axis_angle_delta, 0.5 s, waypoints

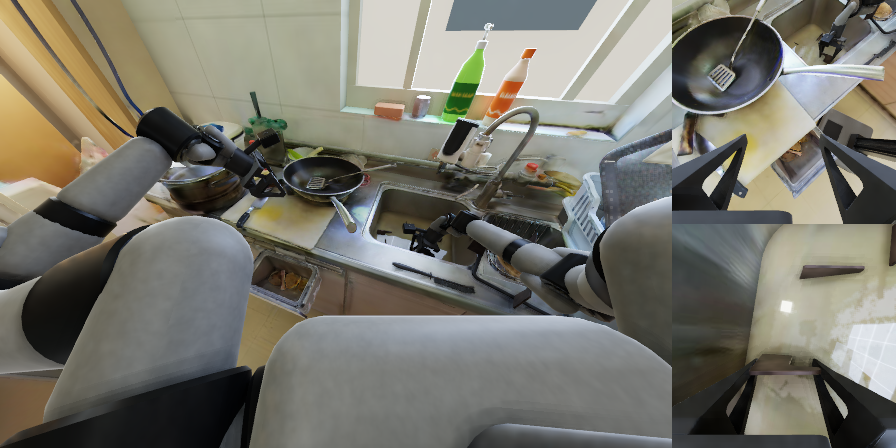R 502 -247 -121, -14 41 -90, 96 -17 -23, 66. L 507 228 204, 31 -56 -77, -88 -48 0, 89. Base. Camera 64 62 501, 70 0 -72, 0 -100 0

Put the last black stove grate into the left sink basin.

right position: 0.4 0.2 0.3; rotation: 0.17 -0.98 -0.06 0.2; gripper: 8.5
left position: 0.0 0.0 0.0; rotation: 0.27 0.03 0.96 0.1
base: -0.1 0.0 0.0
